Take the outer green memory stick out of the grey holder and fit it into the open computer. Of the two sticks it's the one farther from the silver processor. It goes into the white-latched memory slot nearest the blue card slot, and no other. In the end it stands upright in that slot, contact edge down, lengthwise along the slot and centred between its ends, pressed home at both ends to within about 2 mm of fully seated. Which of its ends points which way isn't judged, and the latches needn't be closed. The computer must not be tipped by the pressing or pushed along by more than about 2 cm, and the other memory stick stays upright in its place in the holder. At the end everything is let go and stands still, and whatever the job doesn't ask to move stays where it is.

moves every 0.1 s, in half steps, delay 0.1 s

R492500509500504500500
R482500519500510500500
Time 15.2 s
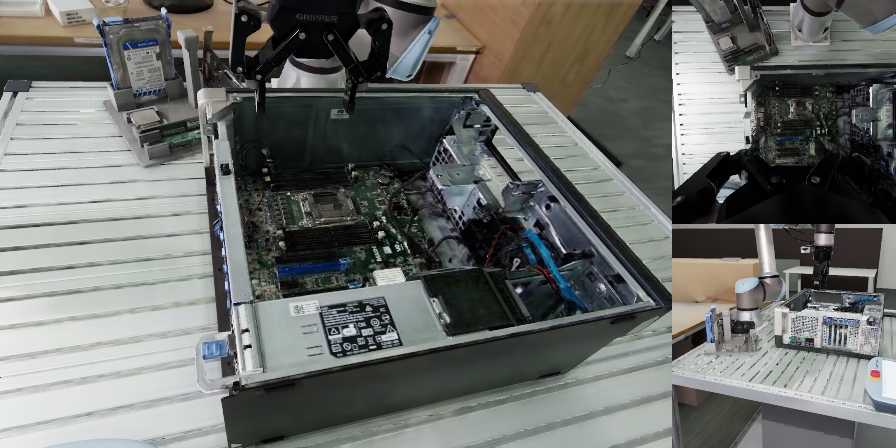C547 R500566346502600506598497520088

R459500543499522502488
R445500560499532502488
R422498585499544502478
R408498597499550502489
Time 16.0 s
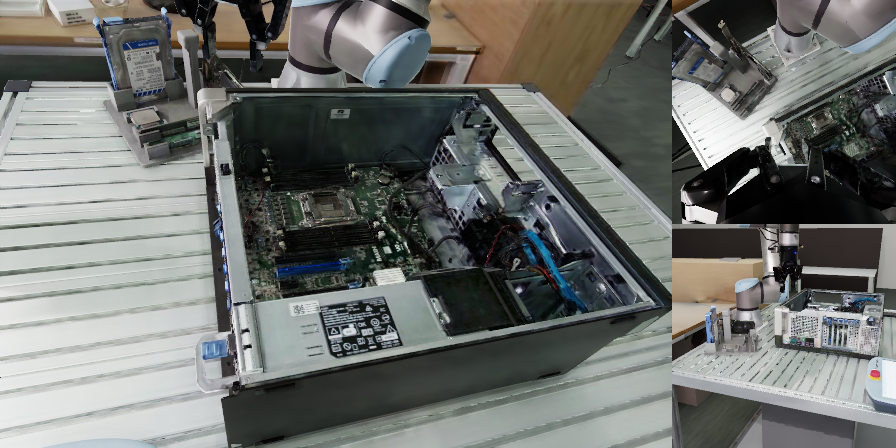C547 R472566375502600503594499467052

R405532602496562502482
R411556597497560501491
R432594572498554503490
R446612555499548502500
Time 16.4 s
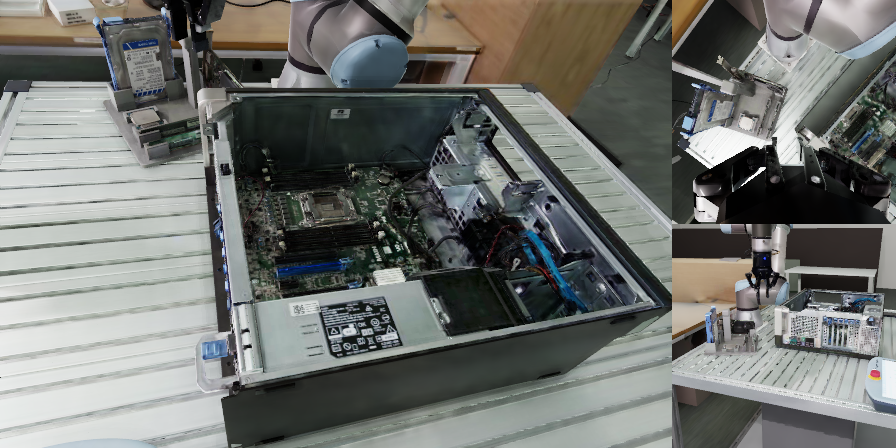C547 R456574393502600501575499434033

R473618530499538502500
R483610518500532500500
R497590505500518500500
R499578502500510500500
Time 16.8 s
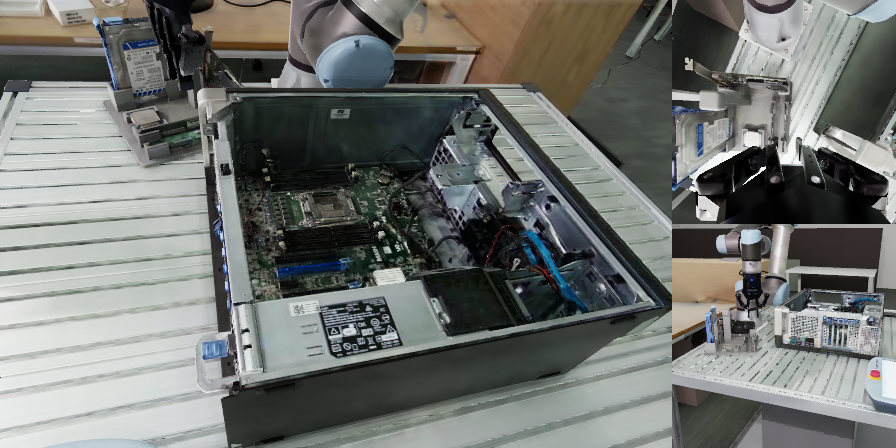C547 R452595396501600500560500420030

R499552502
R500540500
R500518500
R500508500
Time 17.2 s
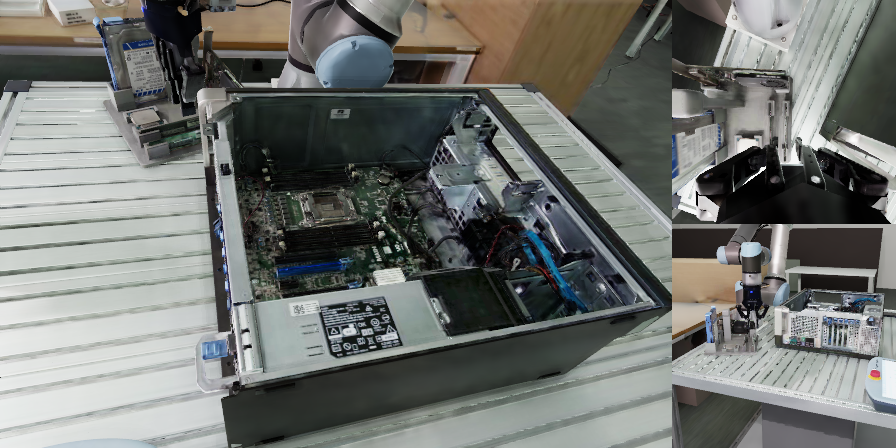C547 R452603397501600500559500419030

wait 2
R500506500
R498510499
R498524499
R498532499
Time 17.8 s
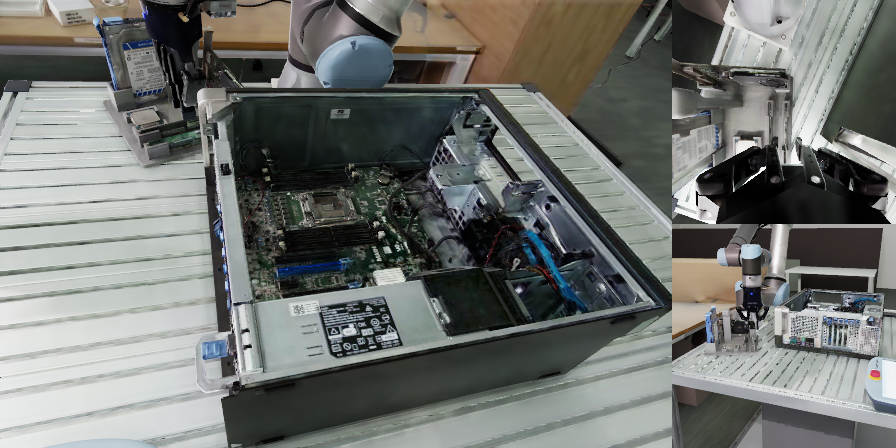C547 R452604396501600500559500419030

R500544500
R500546500
R500546500
R500540500
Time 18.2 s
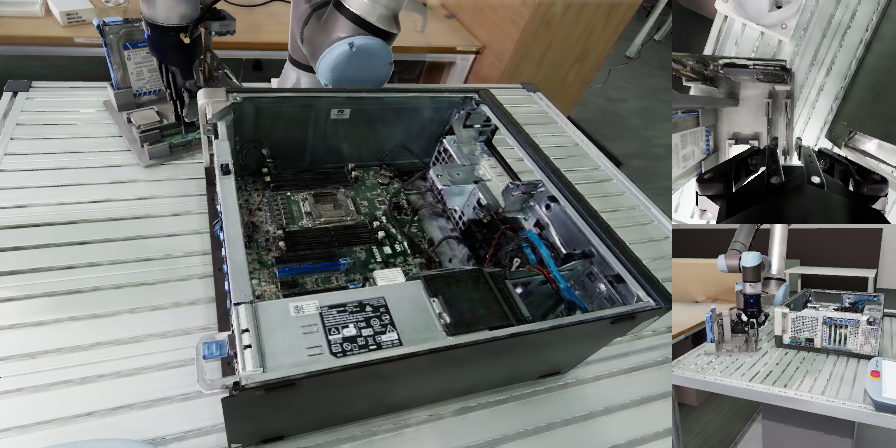C547 R452612396501600500559500419030

R500534500
R501528498
R500522500
R500518500
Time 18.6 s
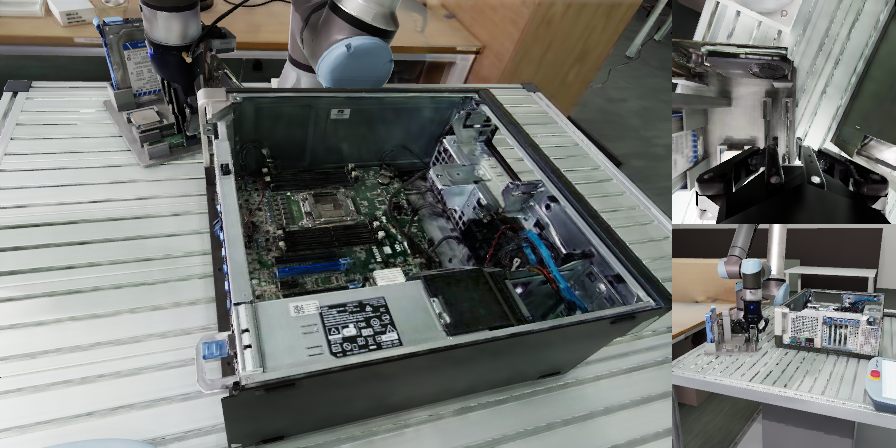C547 R452617396501600500559500419030

R500510500
R500504500
R500500500500500500470
R500500500500500500470
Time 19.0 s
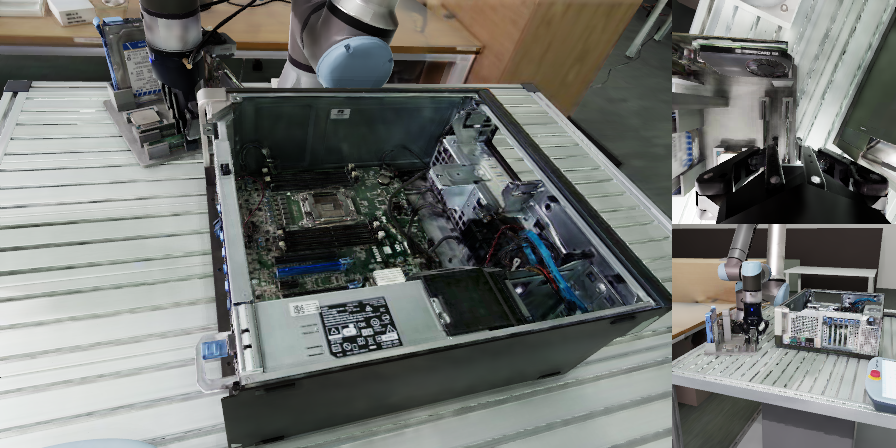C547 R452619396501600500559500419028

R500500500500500500472
R500500500500500500488
hold
hold
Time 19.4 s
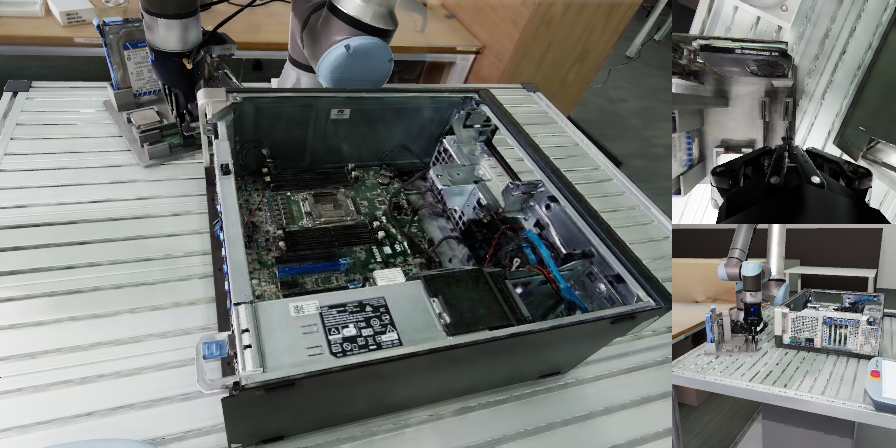C547 R452619396501600500559500419002

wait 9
R500496500
R500494500
R500488500
R498484499
R498480499
R498480499
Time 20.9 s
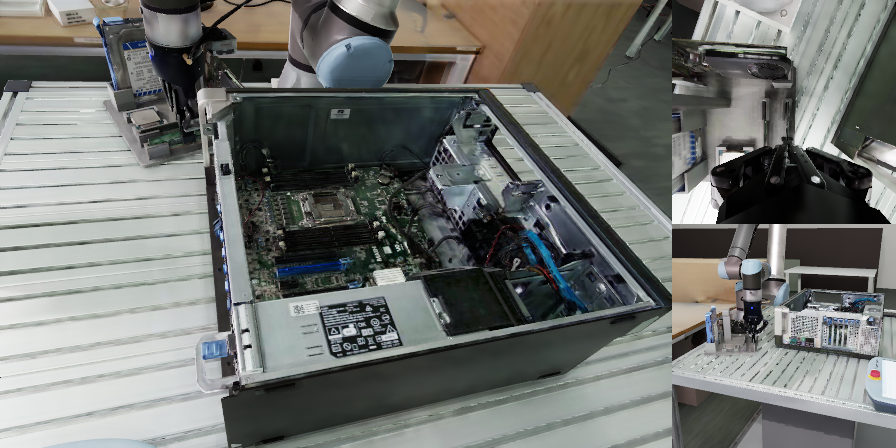C547 R452616396501600500559500419002

R500480500
R498480499
R498478499
R498478499
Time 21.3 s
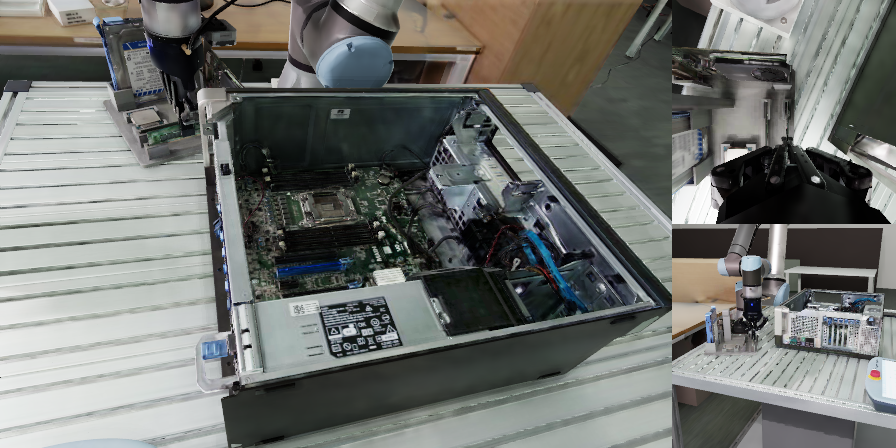C547 R452613396501600500559500419002

R500474500
R500470500
R498470499
R498474499
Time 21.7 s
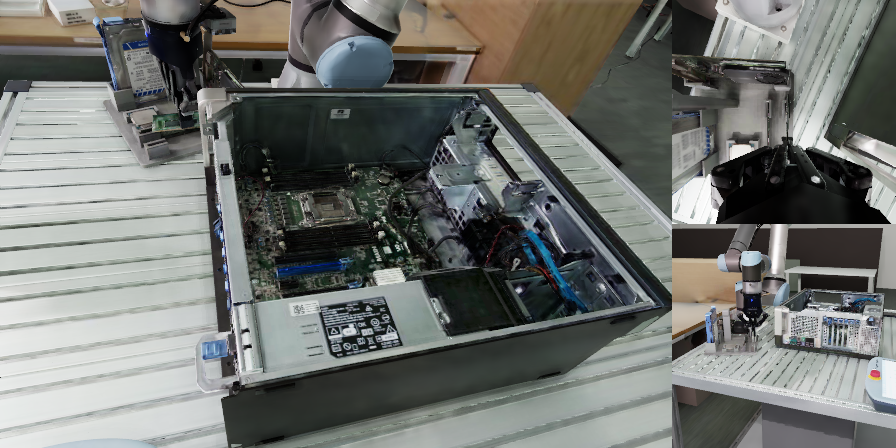C547 R452608396501600500559500419002

R498486499
R500492500
hold
hold
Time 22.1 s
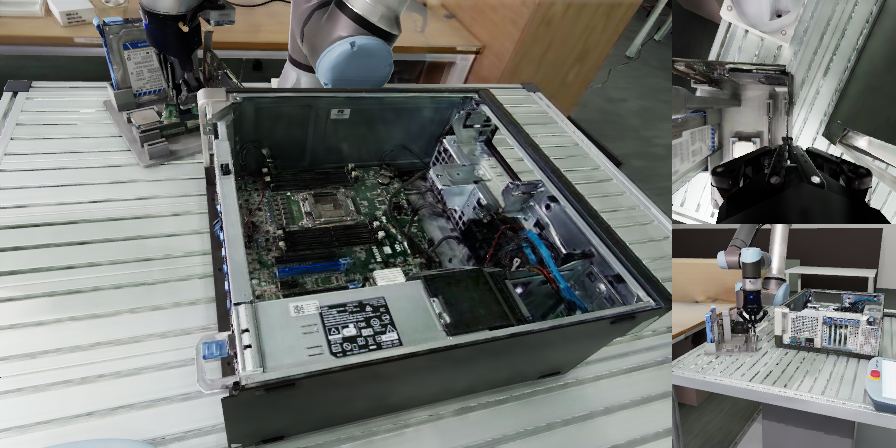C547 R452606396501600500559500419002

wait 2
R498492499
R498486499
R498466499499510502498
R500454500500518500498
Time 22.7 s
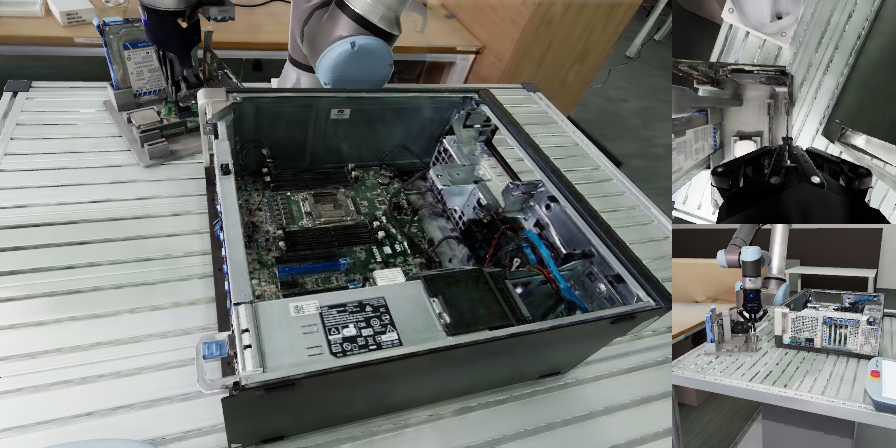C547 R452604396501600500559500419002

R500434500500532500498
R500428500500538500498
R500428500499542502498
R500438500500540500498
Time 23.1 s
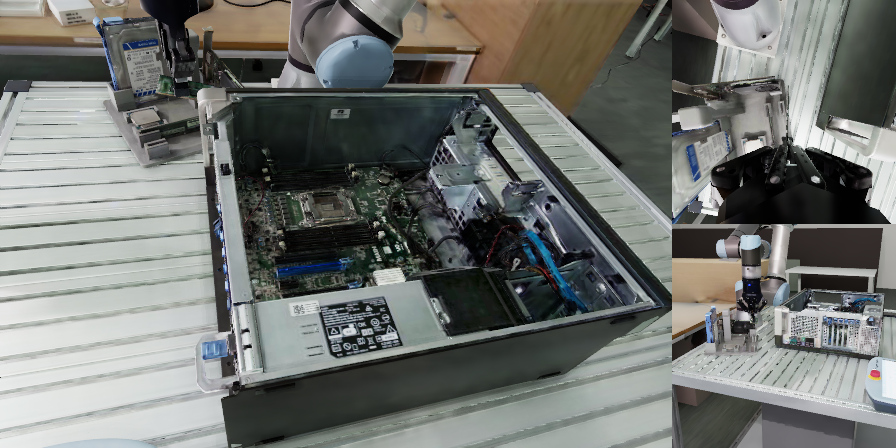C547 R452592396501600500539500408002

R500456500500532500498
R498468499500524500498
R500486500500510500498
R500494500
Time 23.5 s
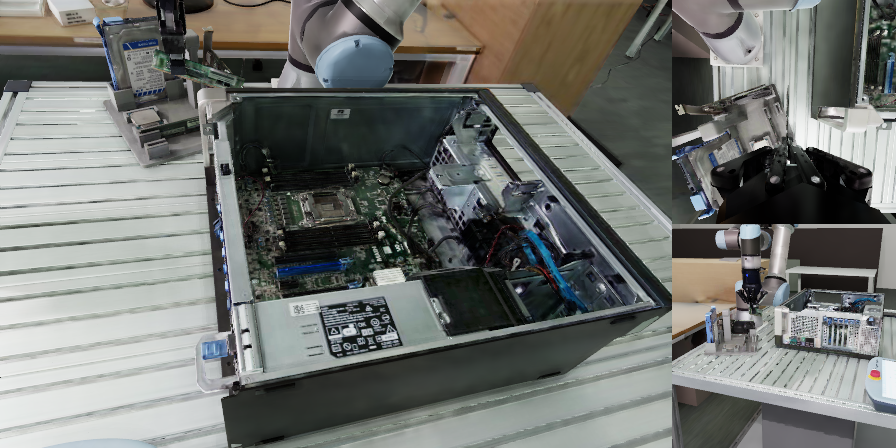C547 R451585396501600500524499403002

hold
hold
hold
R498506499502496497498
R495510497503492495498
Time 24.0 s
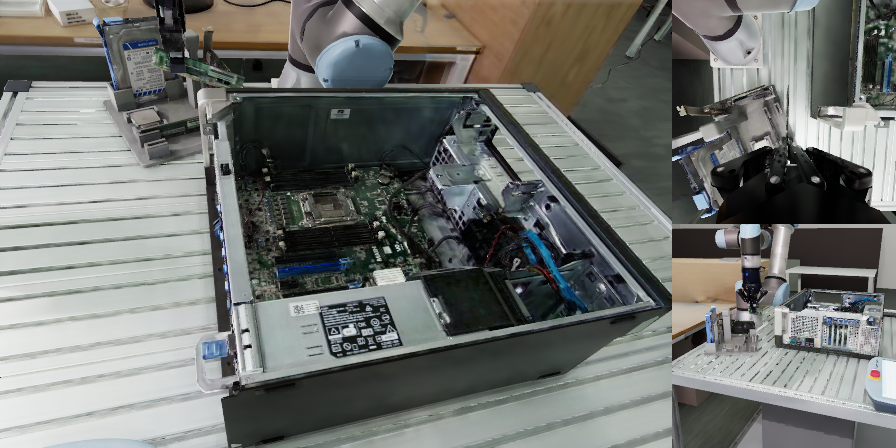C547 R452585396501600500525500403002

R490524493506480487498
R487534491509472482498
R480550487511466476498
R477556484512464475498
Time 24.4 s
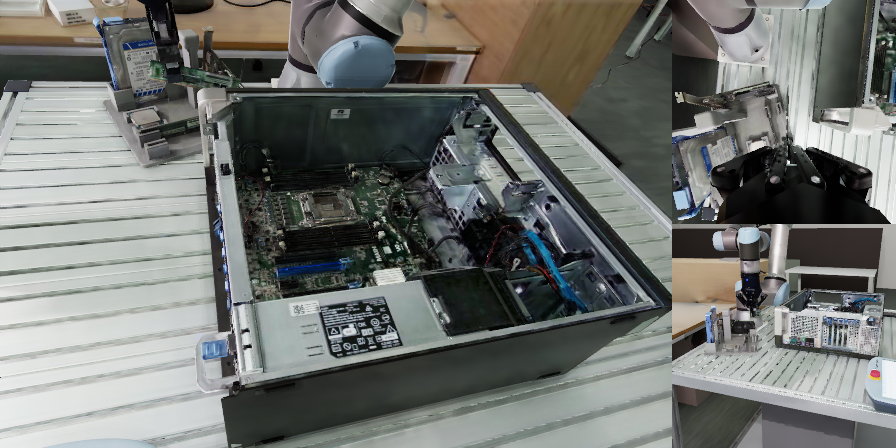C547 R450591395511599506539501408002

R477562487511466476498
R481560489510466478498
R488556492508476484498
R490550493506484487498
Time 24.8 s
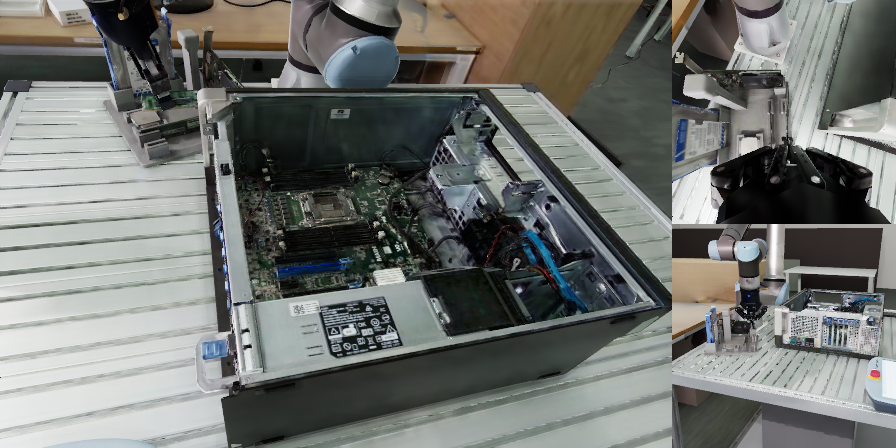C547 R446602393523596516557500418002

R497542498503494495498
R497536498
R500526500
R500522500
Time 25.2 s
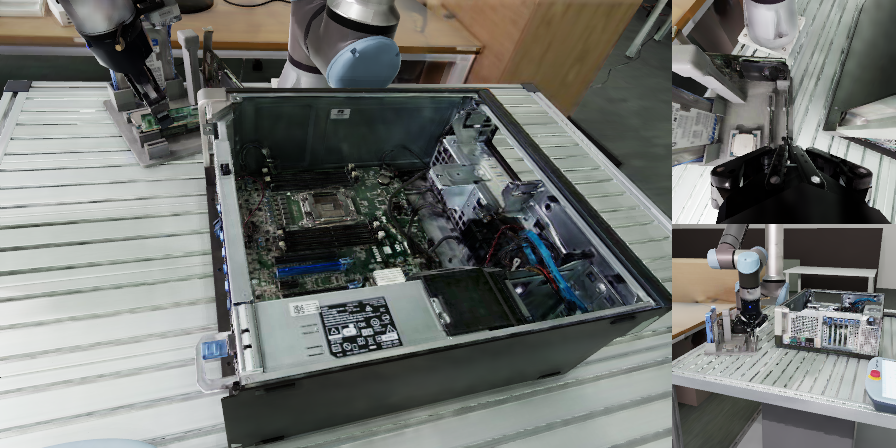C547 R445608392524595518559500419002

R502510501
R502506501
hold
hold
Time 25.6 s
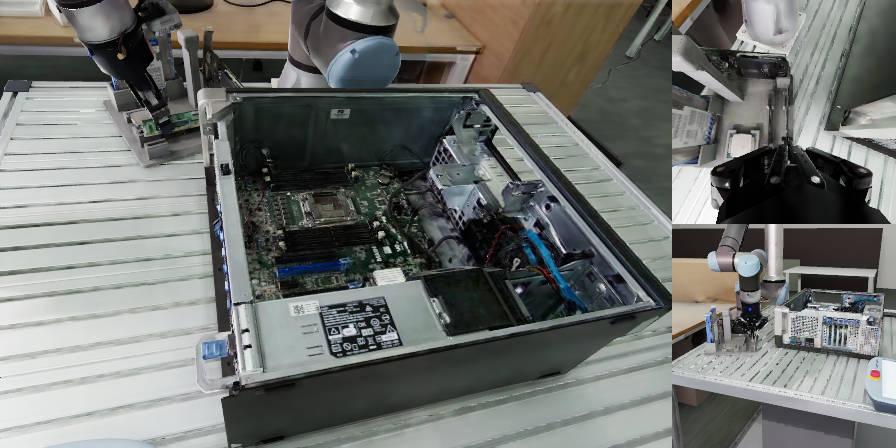C547 R445610392524595518559500419002

R500504500
R502506501500498500498
R502508501
R502508501
R502506501
R502506501
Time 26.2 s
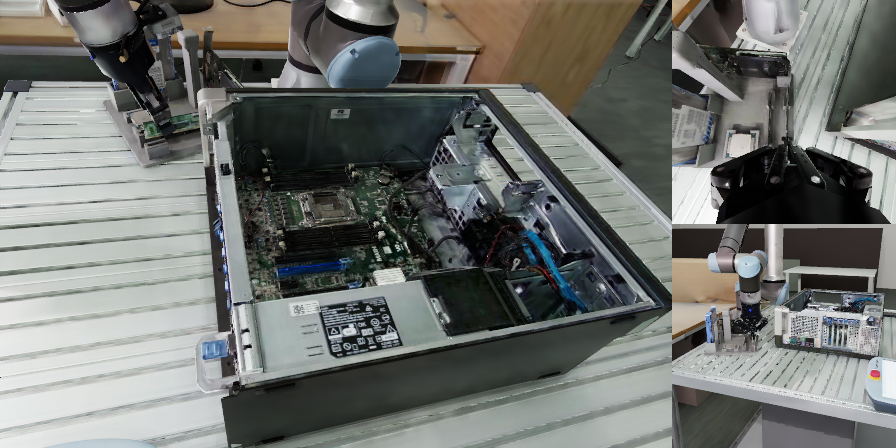C547 R446611392524595518560500420002

R502506501
R500506500
R500506500
R502506501
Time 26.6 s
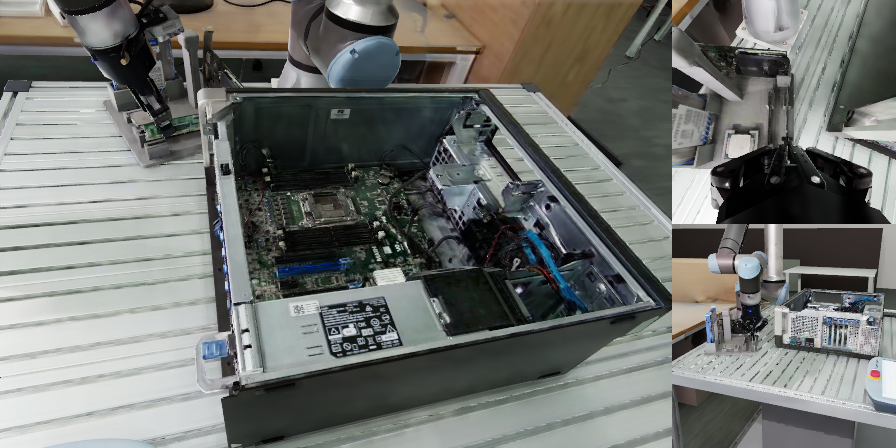C547 R446611392524595518560500420002

R502506501
R502506501
R502506501
R502506501501500498498
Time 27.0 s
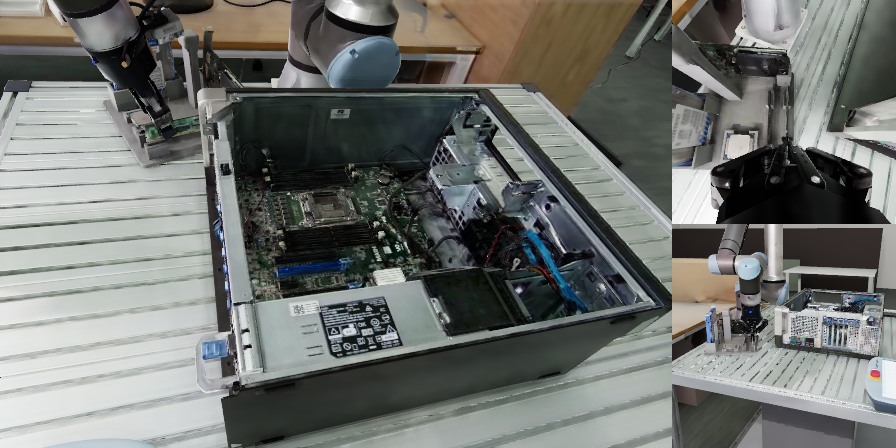C547 R446612392524595518560500420002

R502504501
R499504502502500497498
R500504500502500497498
R500504500
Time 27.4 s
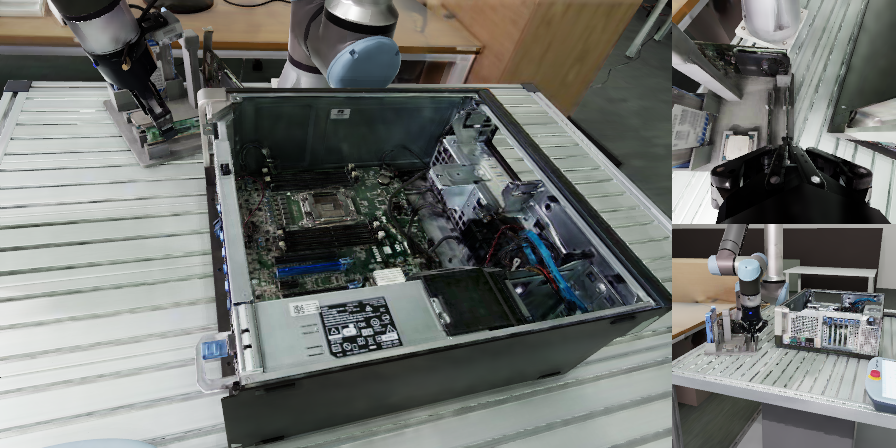C547 R446613393526595519560499420002

hold
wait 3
R500502500
hold
R500502500500500500514
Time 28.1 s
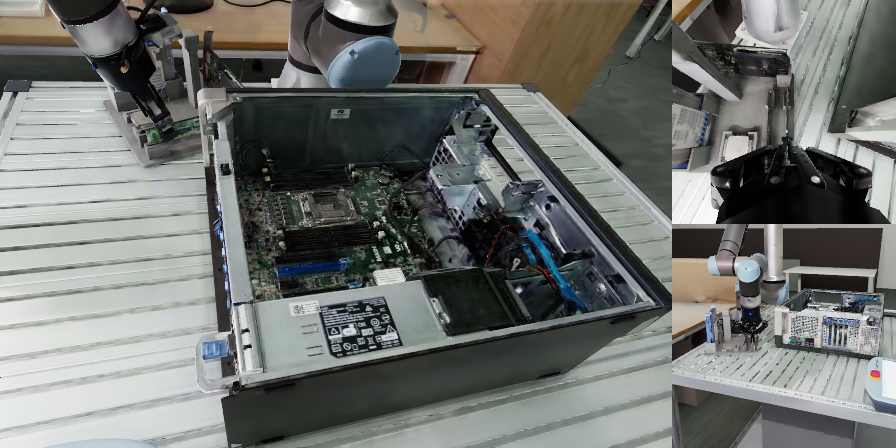C547 R446614393526595519560499420002

hold
hold
R500500500500500500491
R500500500500500500490
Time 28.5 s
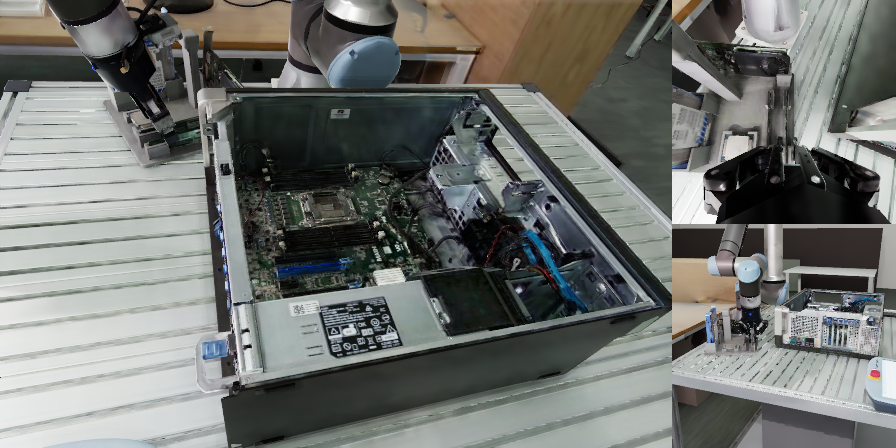C547 R446614393526595519560499420015

R500500500500500500491
hold
hold
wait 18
R503500502497500505514
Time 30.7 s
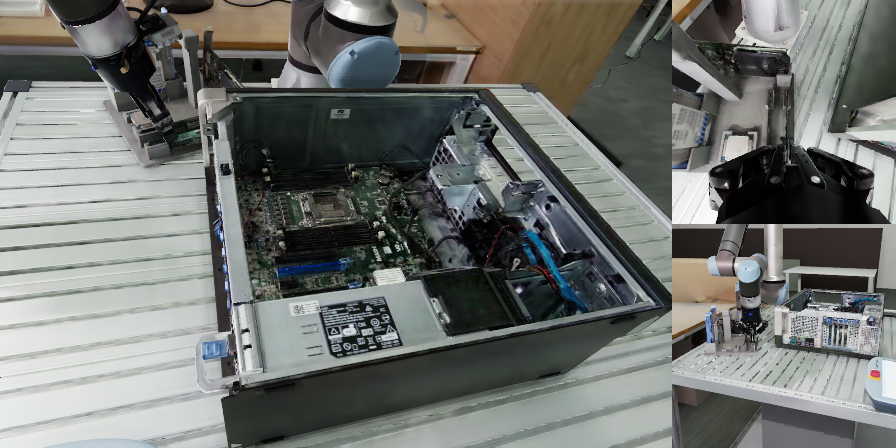C547 R446614393526595519560499420006

R507500504493500510511
R515500513486500522517
R520500516479500527505
R524506518477500530507
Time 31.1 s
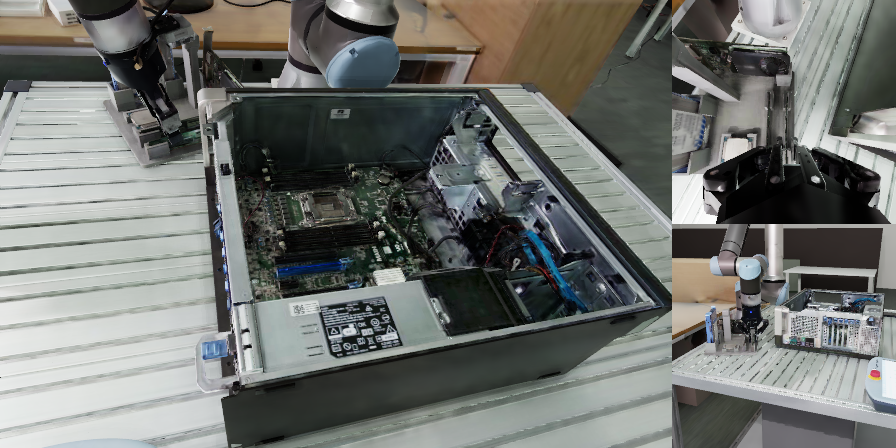C547 R449614394516598512560500420024

R520510516478500529500
R512518511484500520500
R507520507488500514500
R501520503496500507500
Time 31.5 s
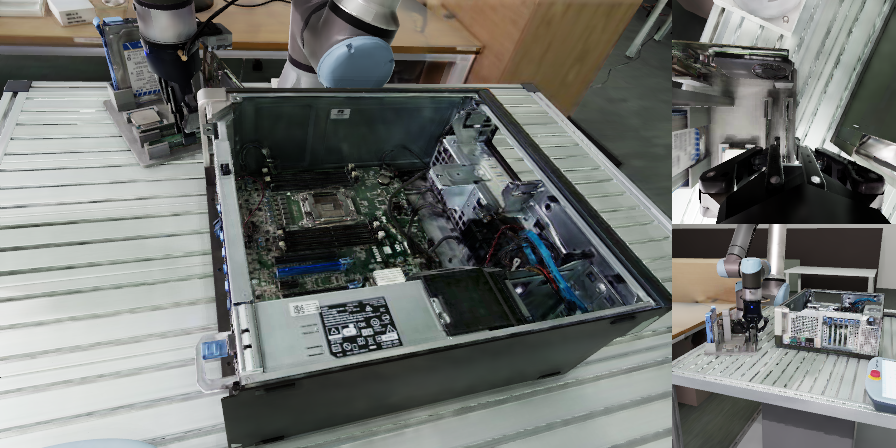C547 R451617397502600501560500420024

R501516503
R498508499
hold
R500500500500500500476
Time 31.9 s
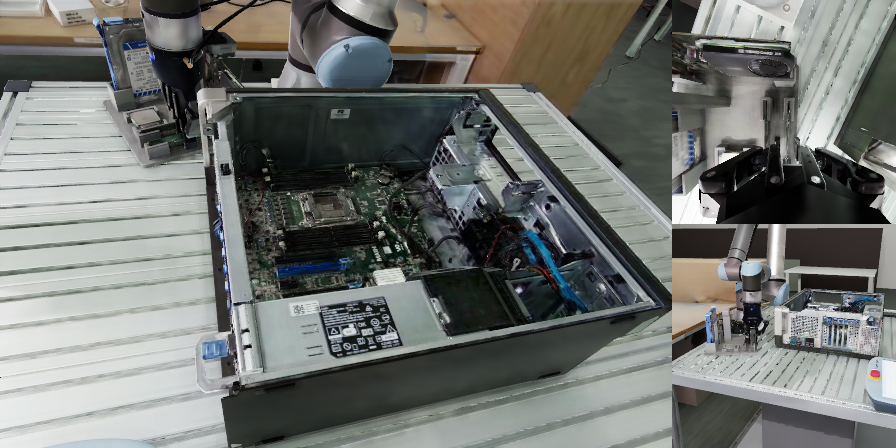C547 R452619397501600500560500420024

R500498500500500500476
R500498500500500500478
R500498500500500500493
hold
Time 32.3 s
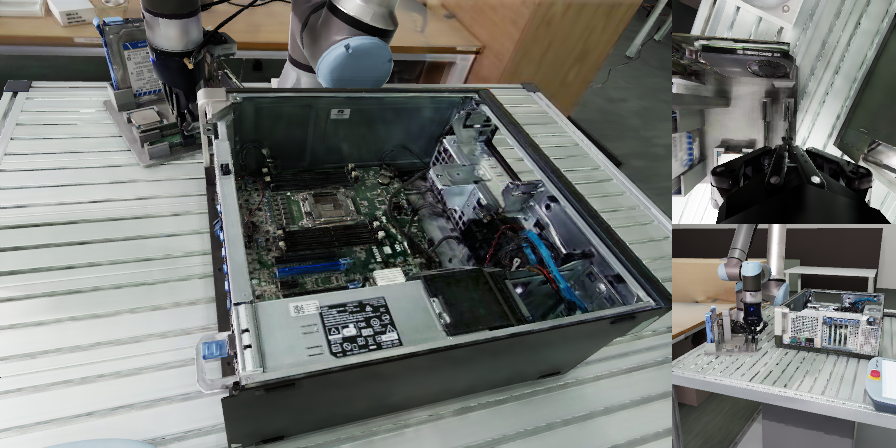C547 R452619397501600500560500420002

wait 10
R500498500
R500494500
R500490500
R500486500
R500482500
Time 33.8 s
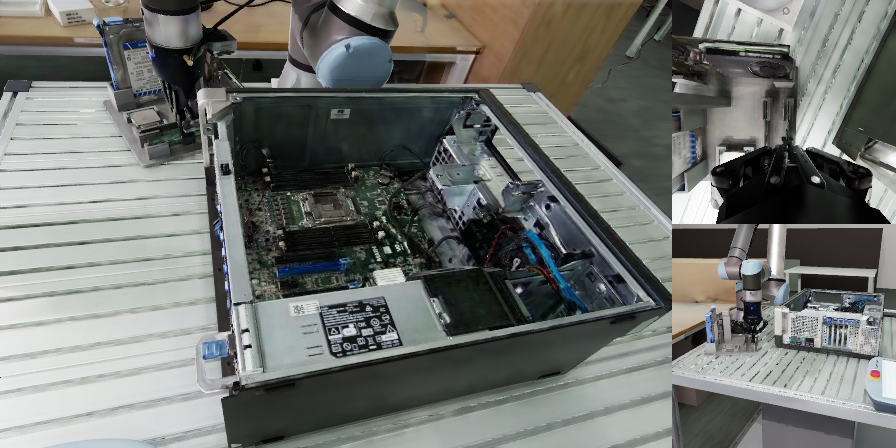C547 R452617397501600500560500420002

R498480499
R498480499
R500482500
R500480500
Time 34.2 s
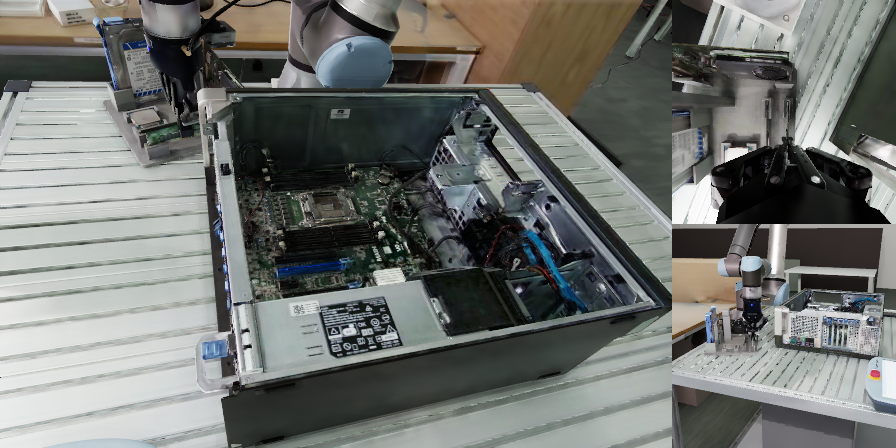C547 R451613397501600500560500420002

R500478500
R500474500
R500472500
R500474500
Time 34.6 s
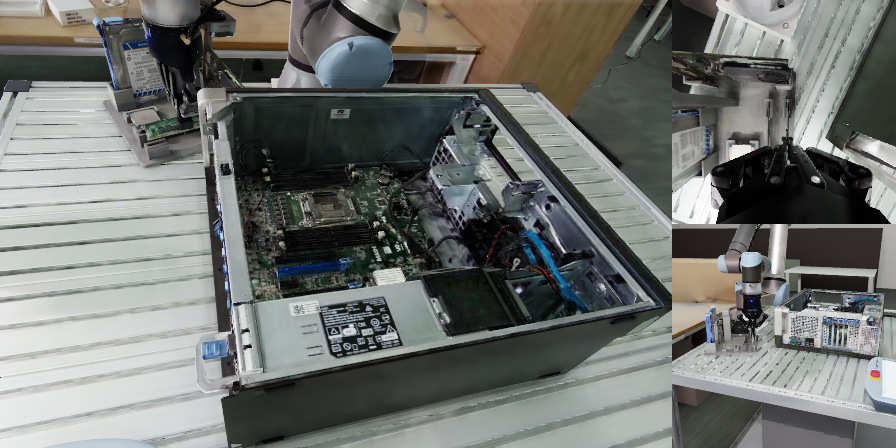C547 R452609397501600500560500420002

R500476500
R500486500
R500494500
hold
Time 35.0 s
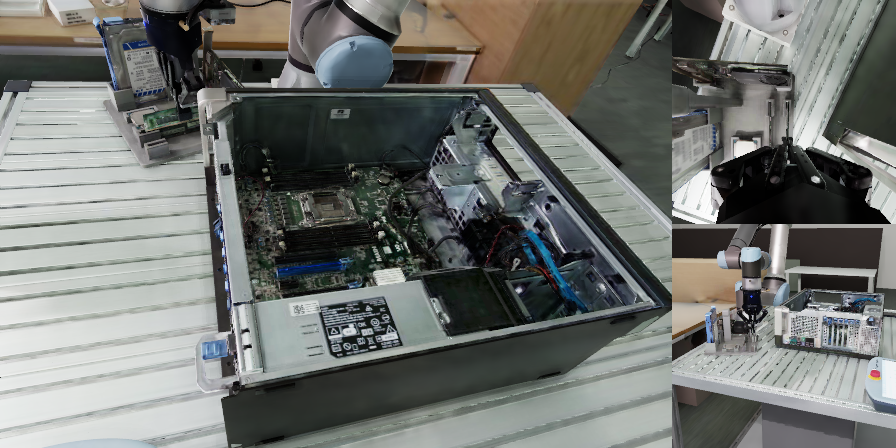C547 R451606397500600500560500420002

hold
R500488500
R500474500
R500442500
R500420500
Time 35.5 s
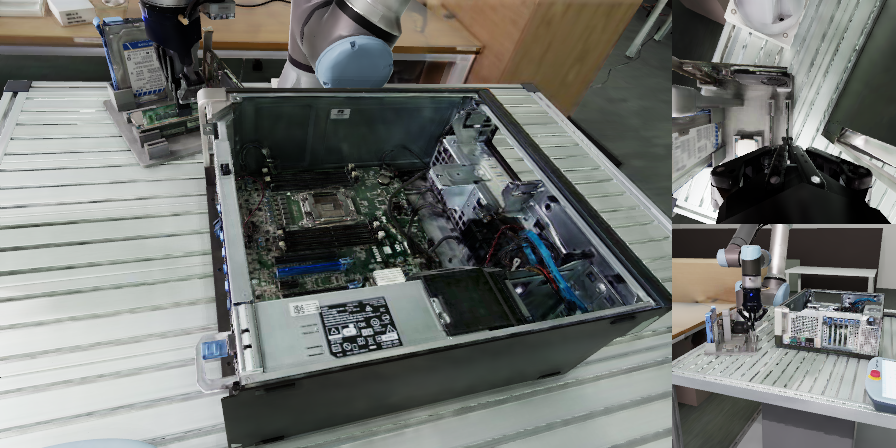C547 R452602397501600501560500420002

R505388496500502500498
R511372491
R533368472500508500498
R552378455500510500498
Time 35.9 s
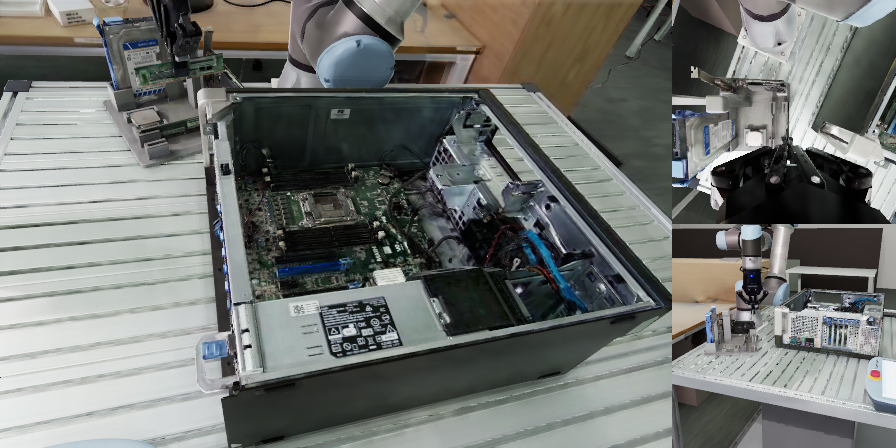C547 R453580395501600500559500419002

R582410432500516500498
R596438422500516500498
R611472410500520500498
R612488409500520500498
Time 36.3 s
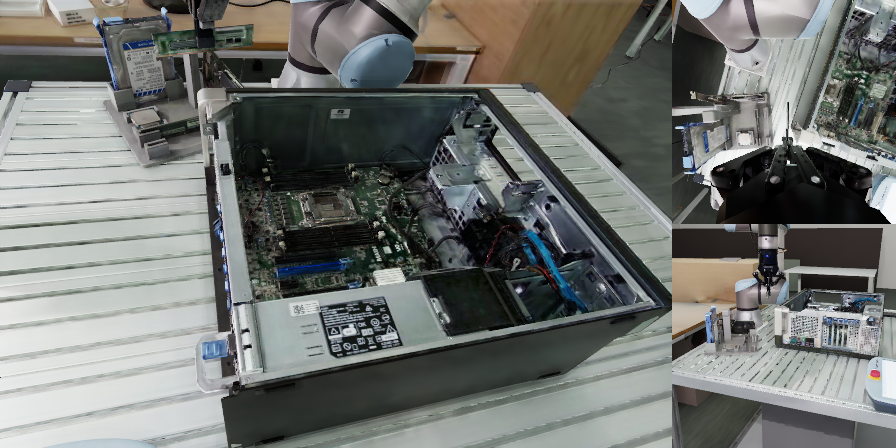C547 R470567382501600500550500413002

R613500407500522500498
R613500407500522500498
R613502407500522500498
R614502406500520500498
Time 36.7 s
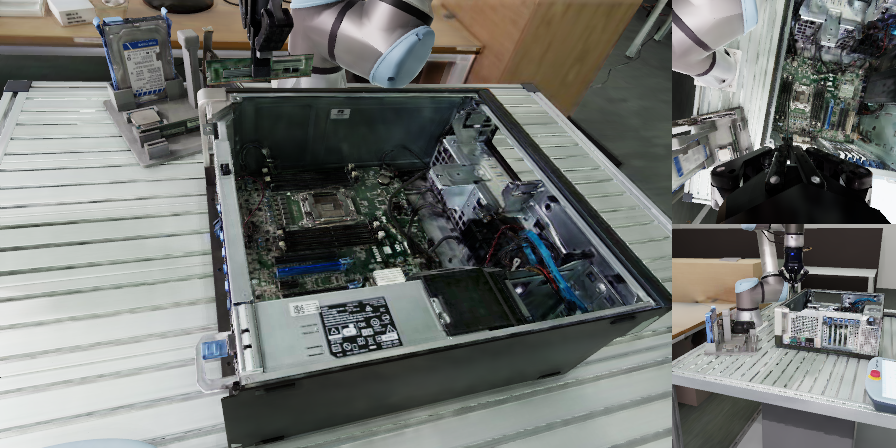C547 R490567365501600500538500407002

R610522408500518500498
R608540411500516500498
R588578429500514500498
R572600443500512500498
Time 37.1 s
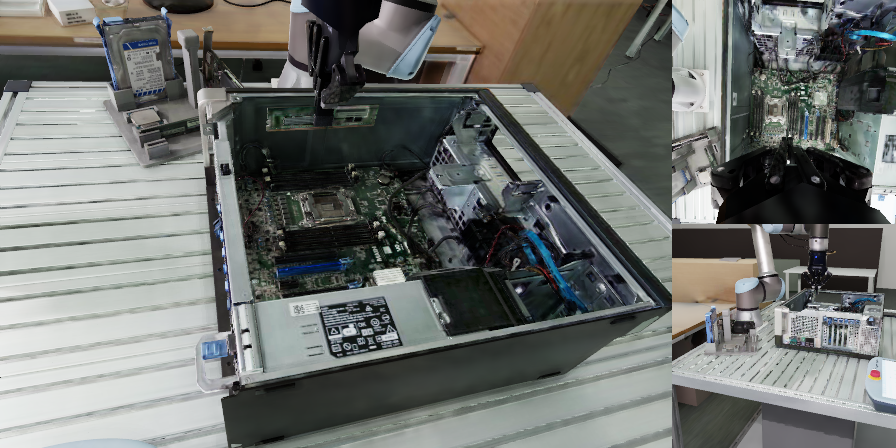C547 R509573349501600500528500404002

R541616467500506500498
R525616481
R508604496
R506594499
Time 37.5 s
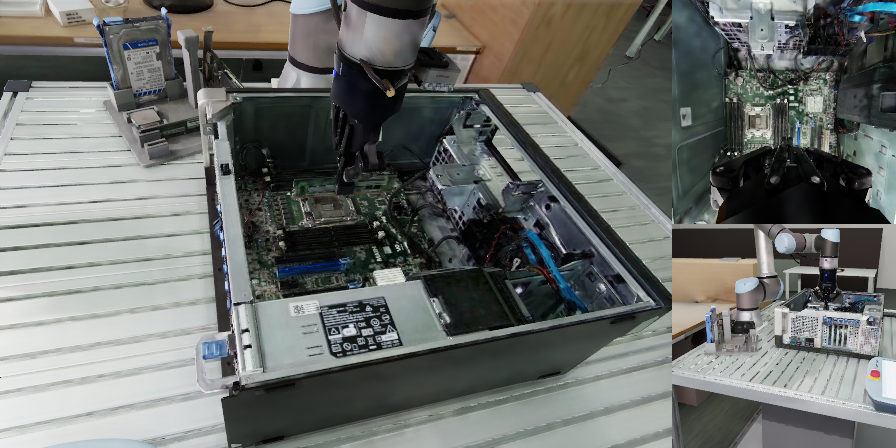C547 R515594344501600500525499403002

R502574501
R502564501
R502546501
R502534501
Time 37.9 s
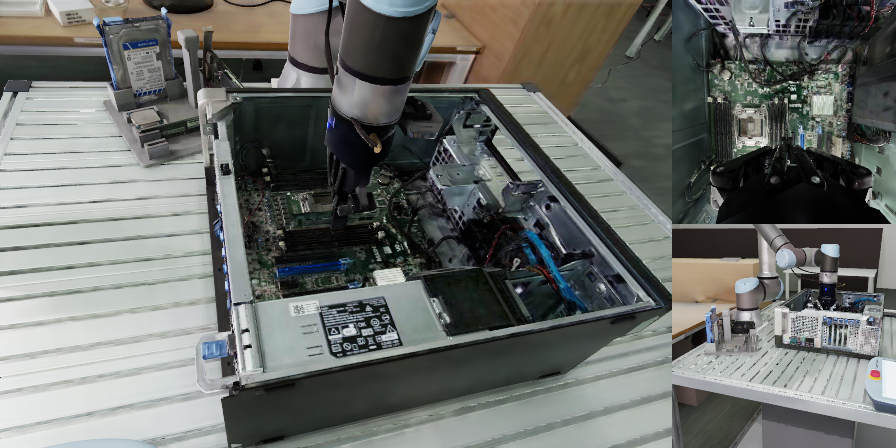C547 R515605345501600500525499403002

R502516501
R502508501
hold
hold
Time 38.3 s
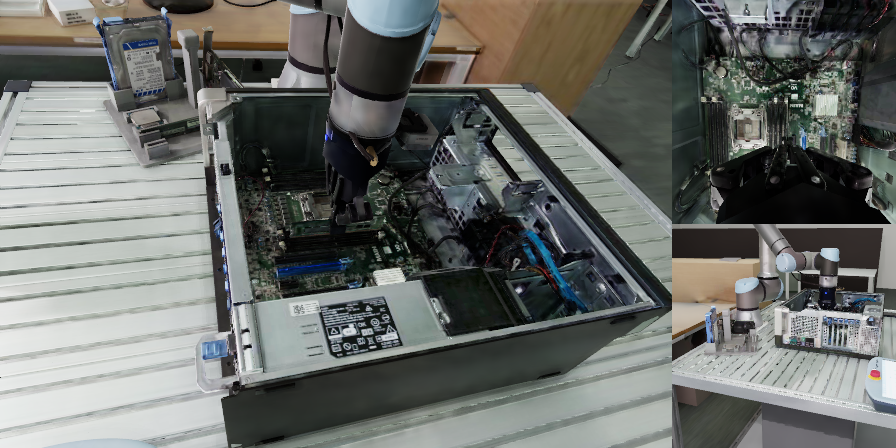C547 R515607345501600500525500403002

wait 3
R499502502
R497504501
R497506501
R497506501
R497504501
R497504501
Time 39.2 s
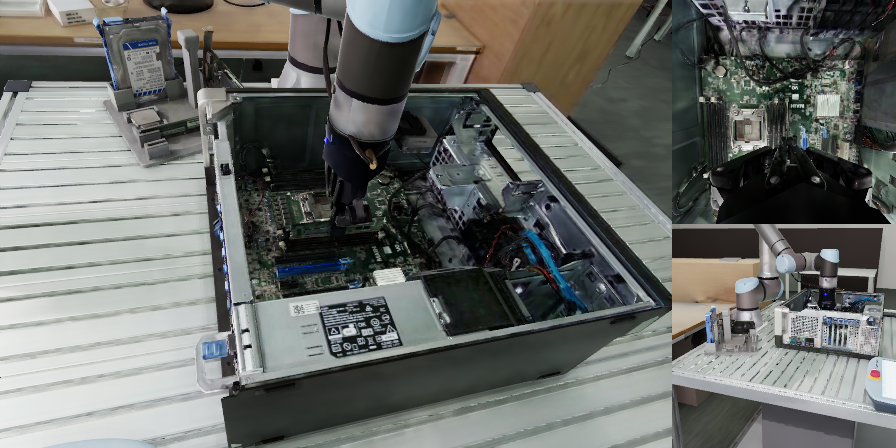C547 R515608345501600500525500403002

R497504501
R497506501
R497504501
R498504499
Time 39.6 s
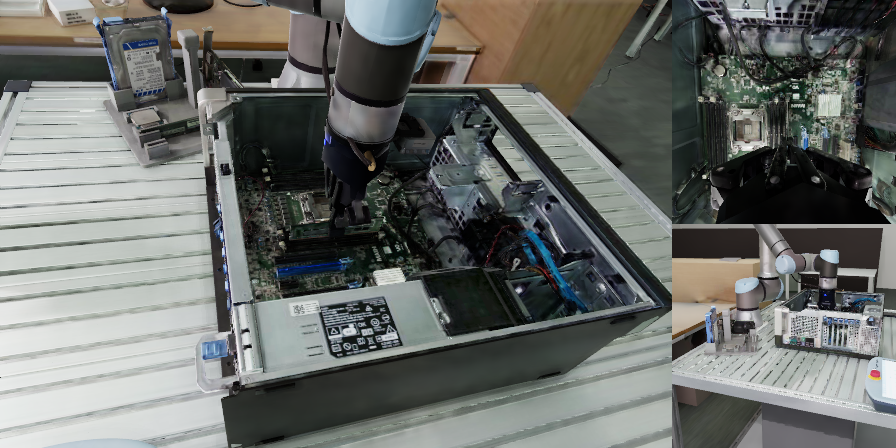C547 R515609345501600500525500403002

R498504499
R498504499
hold
hold
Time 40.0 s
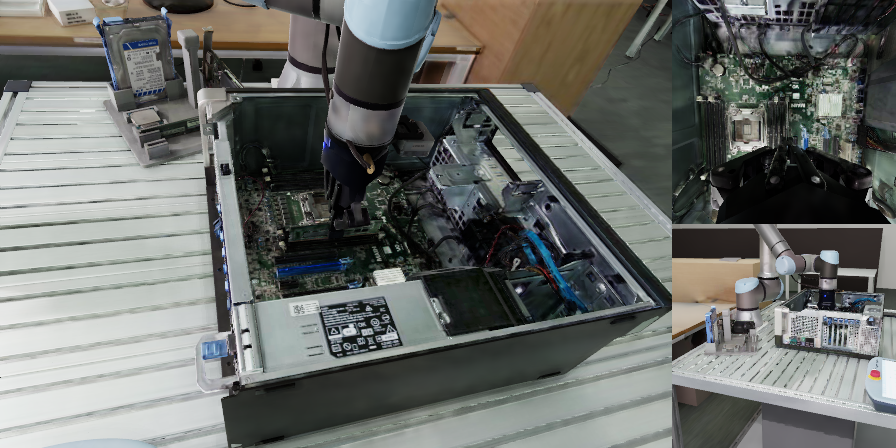C547 R515610345501600500525500403002

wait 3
R500502500
hold
R500502500
R500502500
R500504500
R500506500
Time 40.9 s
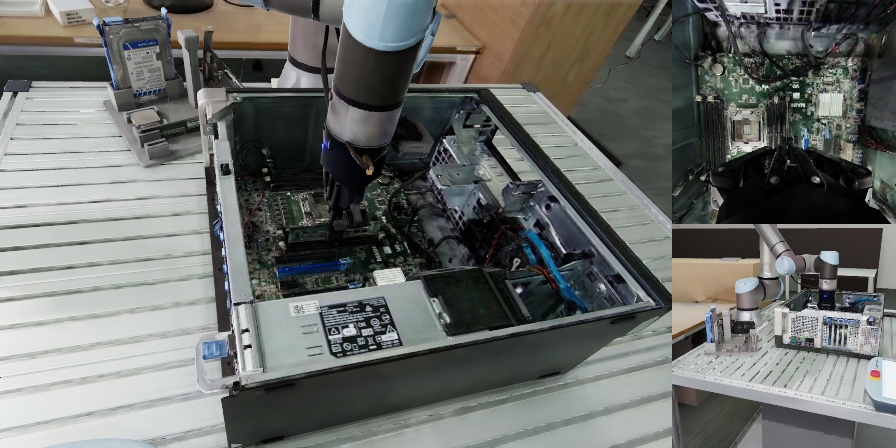C547 R514610345501600500525500403002

R500506500
R500504500
R500504500
hold
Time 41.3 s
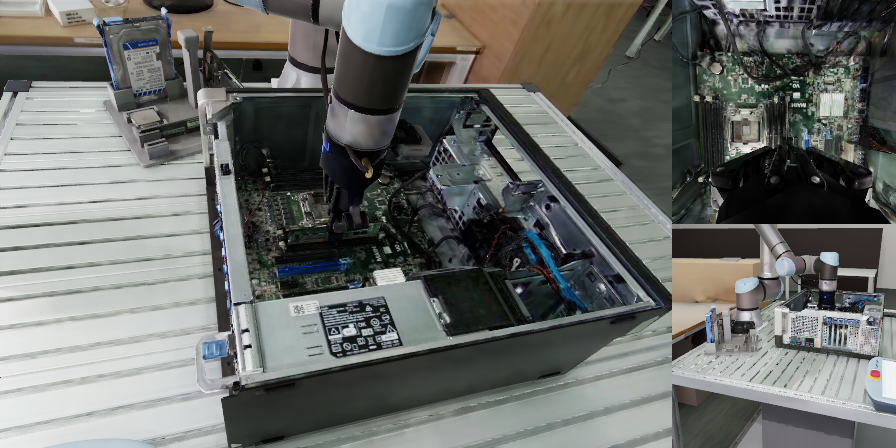C547 R514611345501600500525500403002

hold
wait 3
R500502500
R500504500
R500506500
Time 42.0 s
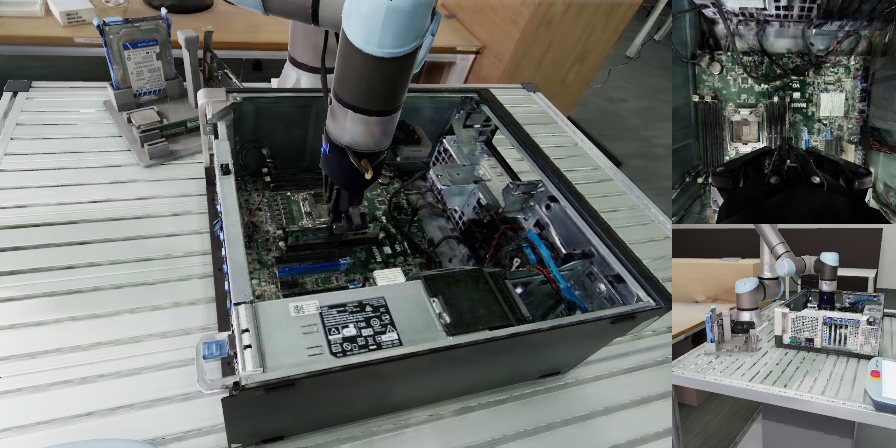C547 R514612345501600500525500403002

R500506500
R500506500
R500504500
R500504500
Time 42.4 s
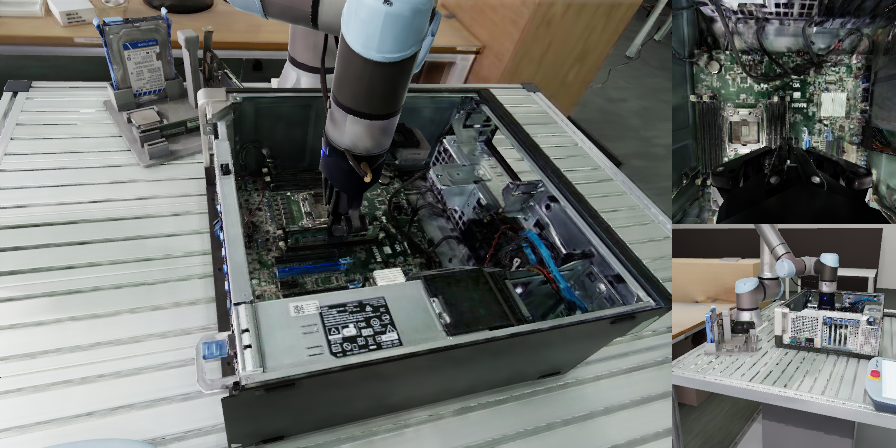C547 R514613345501600500525500403002

hold
R500504500
R500504500
R500504500
